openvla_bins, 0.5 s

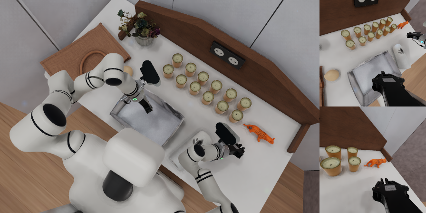R 350 177 1038, 74 6 67, 49 65 -59, 13. L -41 4 998, 28 33 90, 41 81 -42, 0. Camera 1118, -1 -27 -96

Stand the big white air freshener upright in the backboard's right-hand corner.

107 133 126 158 107 192 0 160 147 123 109 110 61 0
